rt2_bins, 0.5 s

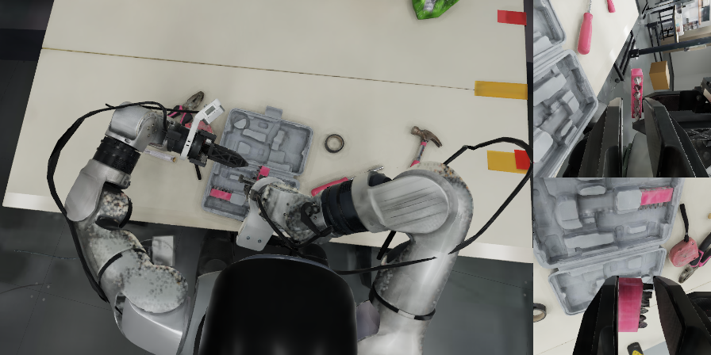R 206 46 140, 27 29 -92, 12 94 33, 23. L 248 79 152, -13 -93 -35, -33 -29 90, 12. Camera 96 16 755, 21 2 -98, 14 -99 1

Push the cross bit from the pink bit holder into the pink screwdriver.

0 129 128 128 128 127 128 255 128 127 128 128 128 128 218
